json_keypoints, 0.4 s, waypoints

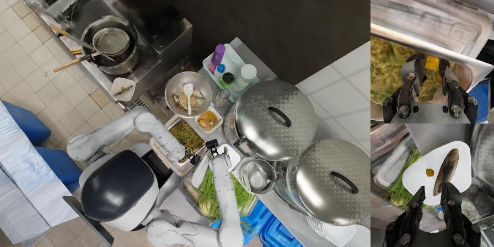R 429 -273 85, 21 -8 -97, 89 -41 23, 30. L 280 -100 -108, 6 -20 -98, -96 -26 0, 25. Camera 297 -85 1348, 10 9 -99, 70 -72 1
{"right": {"points": [403.6, -262.9, 202.1, 406.8, -262.4, 79.6, 451.3, -282.8, 91.0]}, "left": {"points": [273.1, -75.9, 9.7, 258.1, -106.4, -107.6, 301.8, -94.5, -107.6]}}

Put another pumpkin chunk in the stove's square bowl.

{"right": {"points": [403.3, -262.9, 201.8, 406.5, -262.3, 79.2, 451.4, -282.9, 90.8]}, "left": {"points": [272.8, -74.0, 20.0, 261.4, -103.5, -97.3, 298.0, -93.5, -97.2]}}
